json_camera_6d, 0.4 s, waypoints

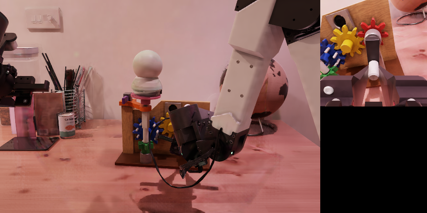R 74 102 748, 3 9 100, 95 30 -6, 18. L -288 -5 598, 1 36 93, -100 -1 1, 30. Camera 350, 0 -97 -23
{"right": {"position": [0.074, 0.102, 0.748], "rotation": [0.302, -0.950, 0.077, 0.953, 0.298, -0.055], "gripper": 0.018}, "left": {"position": [-0.288, -0.005, 0.598], "rotation": [-0.013, 0.931, -0.364, -1.000, -0.008, 0.014], "gripper": 0.030}}

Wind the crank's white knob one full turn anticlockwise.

{"right": {"position": [0.088, 0.102, 0.746], "rotation": [0.298, -0.951, 0.083, 0.954, 0.293, -0.070], "gripper": 0.000}, "left": {"position": [-0.288, -0.004, 0.598], "rotation": [0.000, 0.931, -0.366, -1.000, 0.005, 0.014], "gripper": 0.030}}
